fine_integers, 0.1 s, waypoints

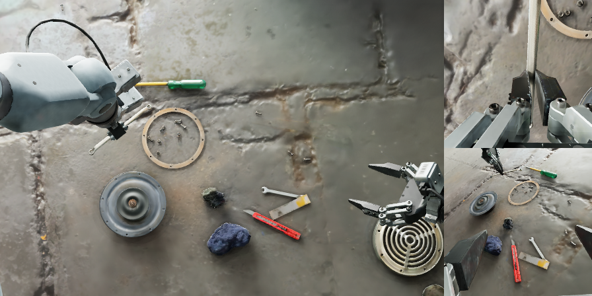R 357 -239 237, 29 84 -46, 83 -46 -33, 86. L 459 249 69, 1 0 -100, -70 -72 -1, 8. Camera 136 -5 1332, 24 2 -97, 8 -100 0
35669,-23851,23733,-19867,-9175,-9145,8625,45853,24884,6863,-29027,11807,-108,754

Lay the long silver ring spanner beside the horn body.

35680,-23743,23694,-19821,-9112,-9198,8693,42638,26374,6729,-29866,9889,-17,0
